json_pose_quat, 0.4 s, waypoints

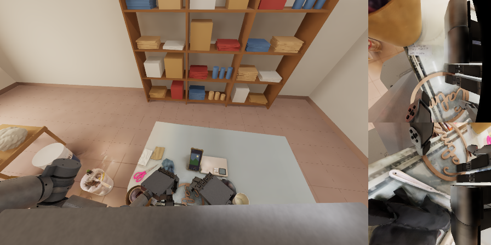R 189 -92 21, -10 17 -98, -99 3 10, 91, tips -104 -28 156, -156 -123 150, -136 -146 145, -51 -80 42, -34 -101 42. L 202 84 44, -41 -5 -91, 90 16 -41, 67, tips -108 46 148, -133 115 147, -114 138 142, -47 84 41, -28 104 40. Base. Camera 35 -1 840, 68 0 -74, -2 -100 -1
{"right": {"position": [0.189, -0.092, 0.021], "rotation": [0.023, -0.690, 0.717, 0.094], "gripper": 0.091, "thumb": [-0.104, -0.028, 0.156], "index": [-0.156, -0.123, 0.150], "middle": [-0.136, -0.146, 0.145], "ring": [-0.051, -0.080, 0.042], "little": [-0.034, -0.101, 0.042]}, "left": {"position": [0.202, 0.084, 0.044], "rotation": [0.144, -0.628, -0.749, 0.154], "gripper": 0.067, "thumb": [-0.108, 0.046, 0.148], "index": [-0.133, 0.115, 0.147], "middle": [-0.114, 0.138, 0.142], "ring": [-0.047, 0.084, 0.041], "little": [-0.028, 0.104, 0.040]}, "base": [0.000, 0.000, 0.000]}

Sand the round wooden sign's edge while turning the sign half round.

{"right": {"gripper": 0.089, "thumb": [-0.105, -0.028, 0.156], "index": [-0.156, -0.123, 0.151], "little": [-0.035, -0.101, 0.042]}, "left": {"position": [0.199, 0.085, 0.043], "rotation": [0.145, -0.624, -0.752, 0.155], "gripper": 0.065, "thumb": [-0.107, 0.046, 0.148], "index": [-0.132, 0.115, 0.147], "middle": [-0.113, 0.138, 0.143], "ring": [-0.047, 0.084, 0.040], "little": [-0.029, 0.104, 0.040]}}
